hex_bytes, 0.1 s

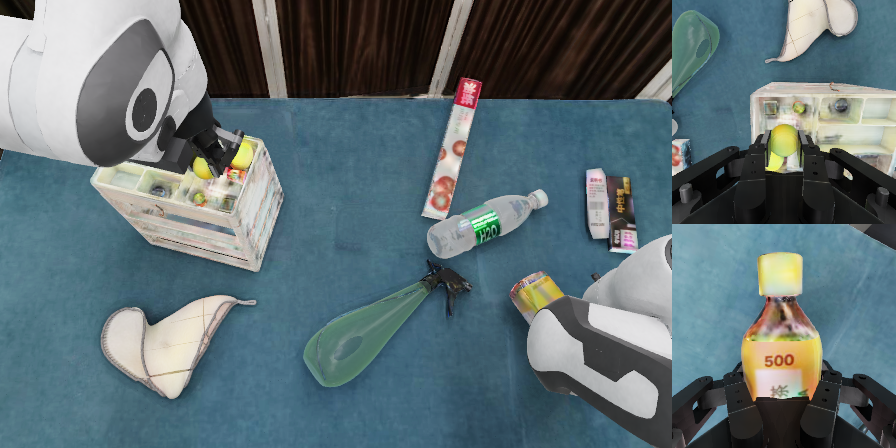R 359 779 114, 3 100 -8, -90 -1 -44, 56. L -170 557 307, 1 100 0, -97 1 26, 25. Camera 860, 0 93 37, 100 0 0

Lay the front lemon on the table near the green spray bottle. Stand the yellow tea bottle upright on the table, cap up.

800800800800800800CE28007FC801800800800FFD
